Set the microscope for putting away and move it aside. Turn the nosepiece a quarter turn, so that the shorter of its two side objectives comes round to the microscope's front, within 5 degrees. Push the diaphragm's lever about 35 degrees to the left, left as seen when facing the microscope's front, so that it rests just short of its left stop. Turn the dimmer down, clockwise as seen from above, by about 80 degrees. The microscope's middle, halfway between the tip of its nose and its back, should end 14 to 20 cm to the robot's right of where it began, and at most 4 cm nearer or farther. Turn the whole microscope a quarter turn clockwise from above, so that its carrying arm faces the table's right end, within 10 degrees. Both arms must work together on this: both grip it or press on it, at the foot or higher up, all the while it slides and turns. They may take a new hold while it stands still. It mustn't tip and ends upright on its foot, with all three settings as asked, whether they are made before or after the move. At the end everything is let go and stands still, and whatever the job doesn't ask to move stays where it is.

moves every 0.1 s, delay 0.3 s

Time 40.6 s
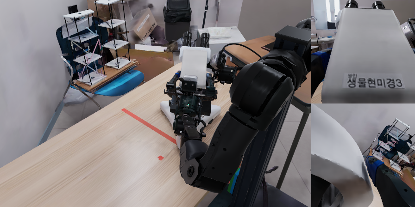C537 R533630473408507538531452582032e630602454 L532615443519463591598497479084e528623343

R490494486496494505490 L498499498500497501490
R487488477495489508490 L496497496500495501490
R484485470496487508490 L494494494502495500490
R482481464498485509490 L492491493505496498490
R481477460499484510490 L491489492506497498490
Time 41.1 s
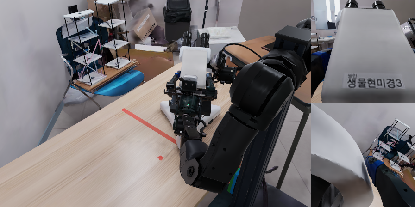C537 R533630473408507538531453583032e630602454 L532615443519464591598497479084e528623343

R480473456500483511490 L490488491507497498490
R485475457499485511490 L492488492507499498490
R489475458499488512490e501510492 L495488492506502498490
R494476458498491512490e504510490 L496489493505504498490
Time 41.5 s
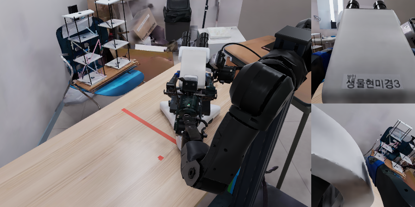C537 R532630472407507536529453584032e629602455 L531615443516464592598498482084e528623342

R497475459499493513490 L498491494504506498490
R498476459499494512490 L498491494504507498490
R498476458499494512490 L498492494504507497490
R497476457499494511490 L498492495504507497490
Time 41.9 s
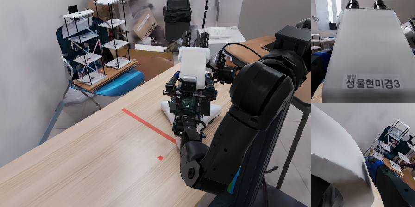C537 R533629471408507539531452582032e630603453 L531615442519463591598497479084e527623342

R497476457500494511490e507514482 L498492495504507497490
R493477457500492511490e507516479 L497492496503505498490
R491477459501490511490 L497493496503504498490e487492501
R489479464500489510490 L498494498502502498490e487492501
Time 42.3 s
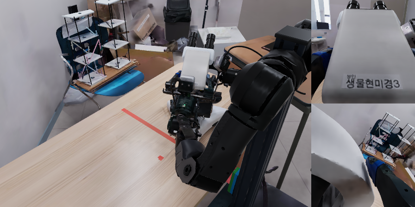C537 R538629470413507550541453578032e632603451 L532614441529463588595497468083e525622343

R489481469500490509490 L499495499
R490485476499492508490e504513482 L501497500501500500490
R492488483498494508490e505514479 L503499501500500500490
R494491489497496507490 L504500502499500501490
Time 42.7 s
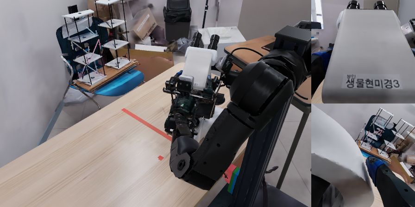C537 R541630470417507555546453575032e635606447 L533615441534464587593497463083e522620344

R496496494496498505490 L504502503498499501490
R497498495496499504490e502510485 L503503504
R497499497495500503490e502512481 L502504504497499501490e494497502
R497499497495500503490 L501504503e494496501
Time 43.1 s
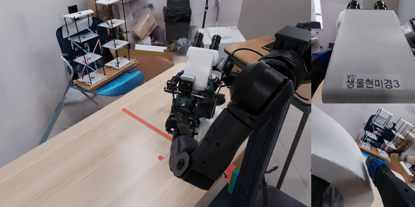C537 R542630470417506555547454575032e637608442 L535615441535465587593499462083e521619344

R496498497496500503490 L500503503
R496499496496500503490 L501503503
R496498496496499503490 L501503503
R496498496496500503490 L500503503
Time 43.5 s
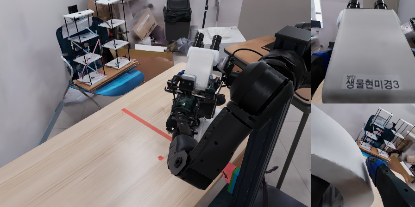C537 R542630470417506555547454576032e637610438 L535615441535466587593499463083e520619343

R496498496496500503490 L501503503
R496498496496500503490 L501503503
R496498496496499503490 L501503503
R496498496496499503490 L501503503
R496498497496500503490 L501503503
R496498496496500503490 L500503503
R496498496496500503490 L500503503
R496498496496500503490 L500502503
R495494501496500504490 L494499504499496500490
R494491505497501505490 L489496506500492499490
R494490508497503505490 L485494507500491498490
R495488510497504505490e495512488 L481492509501490498490
R495486512497504505490e495513486 L478490509501490497490
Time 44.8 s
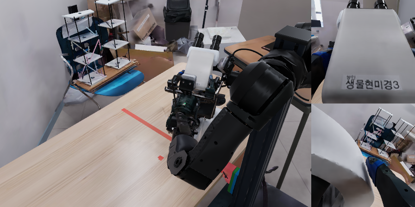C537 R542630470417506555547454576032e637611438 L535615442534466588593499463083e520618343

R497485514498506506490 L478491509501490498490
R499486513499504507490 L482492508502489499490
R500487512499501507490 L486493507502487499490
R501488515499497506490 L491493508502484499490
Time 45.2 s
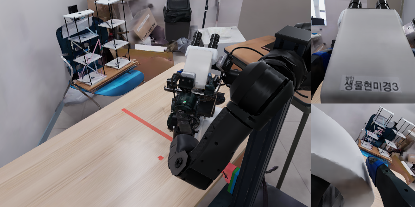C537 R541629471416507554546455576032e637612435 L534614443531467589594497466083e520619343

R502488516499495505490e503495504 L495494507502482500490
R503488517499495505490e502495505 L496494507502482500490
R503489517499496506490 L497495507502482500490
R503489518499495506490 L497495507503482501490
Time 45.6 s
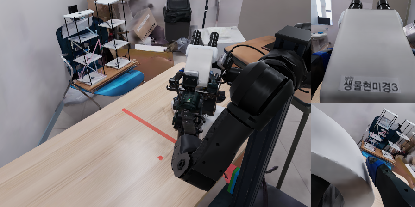C537 R542629473413508549541455580032e638611437 L535613444524467591596495473083e523620343

R502489518498495505490 L497495506503482501490
R500500500500500500490 L500500500500500500490
R500500500500500500490 L500500500500500500490
R497499499498498502471 L495498501
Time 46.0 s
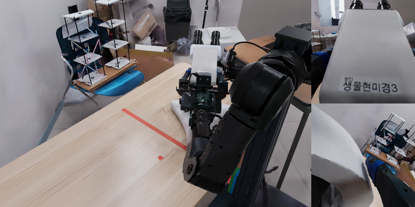C537 R543629474409509541533454582032e640608438 L540613446513467593599496484083e527623344

R498498498498499502470 L496497503501496500490
R495497494498500502470 L493497502501497499490
R496498495 L493497503501497499490
R496497496 L493497503501497499490
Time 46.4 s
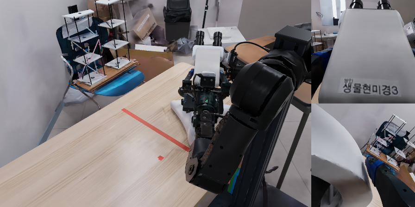C537 R545630474409509539530451582031e641606439 L542614446512467594599497486083e528624344

R496497496 L493496503501497499490
R496497497 L493496503501497499490
R501495502495502505490 L501496503501500501490
R507493508492503508490 L508496503502504503490
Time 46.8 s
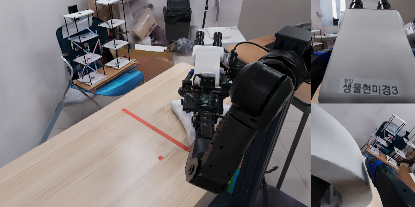C537 R545630474409509540530451582031e641607438 L542614446512467594599497486083e528624344

R508493511492505508490 L513493503503506503490
R508490516496508508469 L515490502503506502490
R509489517498509508468 L518489500504507502490
R511488519499511508468 L520487499504508502490
R510488520499512507490 L517487501504510502490
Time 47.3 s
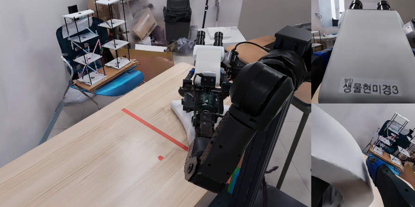C537 R545630475408510538530456584033e641607438 L543614446513467593599498485083e528624344

R510489521499513507490 L514488502504511502490
R510489523500516507490 L510488504505514501490
R510489524500518506490 L508489506505516500490
R510489525500519506490 L507488508504517500490
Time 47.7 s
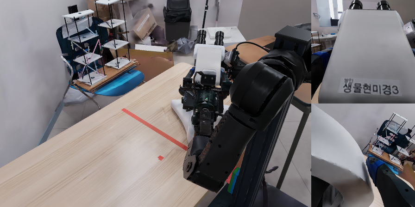C537 R546630475408508539532457584033e641607437 L544613447515467593599499484083e527624345

R511490525500519506490 L507488508504517500490
R512490524500519506490 L507489508504517500490
R513490524501519506490 L508488508504517499490
R514490523501520506490 L508488509504516499490
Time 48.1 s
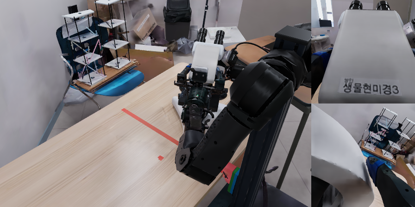C537 R546630479414507550543457580033e640610435 L541613451527467591596500472083e523622350

R515490523501520506490 L508489509503516499490
R516490523501520506490 L509488510503516498490
R517489522501520506490e491515482 L509488511503516498490
R519490521502520506490e490516479 L509489511503515498490e486485528
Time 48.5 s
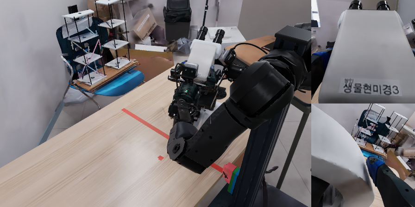C537 R547630482421507561553458573033e638613433 L538613455538467586591500460083e519620357

R520490521502520506490 L509489512503515497490e486482530
R521490521502520506490 L509489513502515498490
R521489520502521505490e488512483 L509489514501514498490
R522490519502521505490e486514478 L508490515501513497490
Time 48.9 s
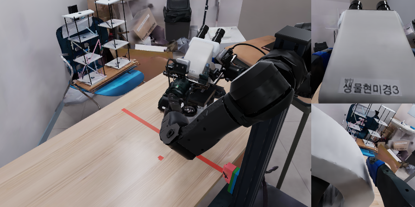C537 R548630486430506571562458566033e634618428 L536613460548467581586500449083e516617365

R523490518502520506490 L508490516502512497490
R525489518503520506490 L510490517501509499490
R523489514503517506490e489507482 L512490511501507500490
R500500500500500500490 L500500500500500500490
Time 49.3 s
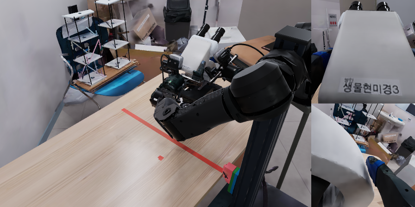C537 R549630489439506579570458558033e630622424 L534613464555466576581499441083e513611374

R500500500 L500500500500500500490
R502496498500503503490 L502499501
R499498496499503502490 L504497503
R498498497500503502490 L505497503
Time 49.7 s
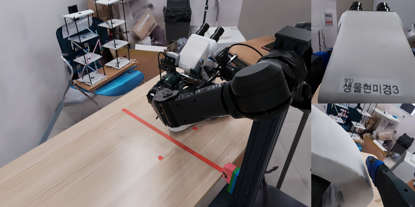C537 R549630491443506582572457554032e626624421 L533613467558467574578498438083e512606381

R501498499499503503490 L505496504
R501498499499503503490 L505496504
R501498499499503503490 L505496504
R501498499499503503490 L505496504
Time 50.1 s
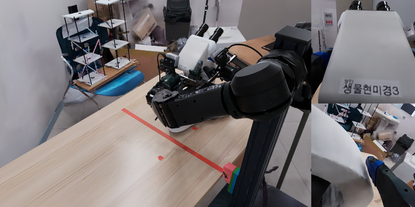C537 R549630490443507582572456554032e626624421 L532614466558466574578498437083e511606381

R501498499499503503490 L505495504
R501498499499503503490 L505495504
R501498499499502503490 L505495504
R501498499499502503490 L506495505
R501498499499502503490 L505495504
R501498499499502503514 L505495504
R501498499499502503510 L506495505
R501498499499502503508 L506495504
R502497501502502500500 L506495505
R502497501 L506495505
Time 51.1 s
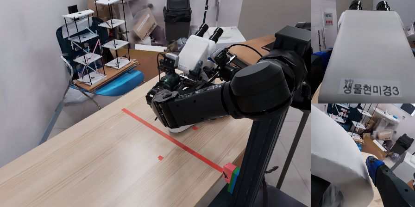C537 R549630490443507582572456554032e626624421 L532614466558467574578498437083e511606381

R501498501 L506495505
R501498501502501500520 L506495505
R502498501502501500520 L506495505
R502498501502501499512 L506495505
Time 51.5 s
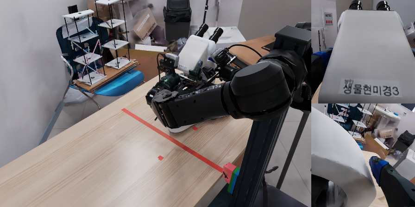C537 R549630490444508582574460554041e626625421 L532614466558467574578498437083e511606380

R501499501 L506495505
R501498501 L506495505
L506495505
L506495505
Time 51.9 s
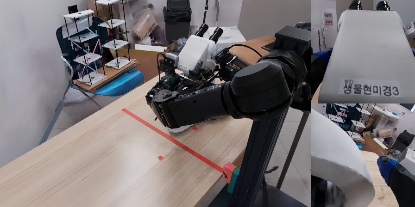C537 R549630490445507583575460553060e626625421 L532614466558467574578498437083e511606380

R501499497501498500500 L506495505501501499514
R502499493501496501500 L506495505501501499512
R503499491500495502500 L505497503500501500509
R503501491499495501500 L502505500
R503500490499496501500 L501506499
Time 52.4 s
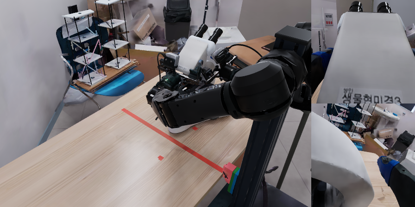C537 R549630489444507582574461554060e626624420 L533612467558465573578497437088e512606381

R505500490500496501500e508496491 L500507499
R507499488 L500507499
R510500488 L500507499
R511499489 L496507495498501502500
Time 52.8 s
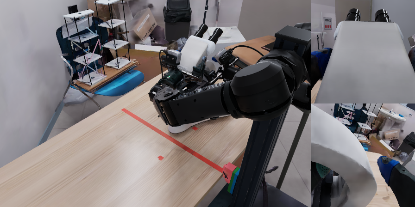C537 R550630486439507579572463559060e630623419 L534610468558463572577498437093e512605382

R511498490 L493507490
R513498487 L490506488
R517497484 L490505487
R521498480 L489506484
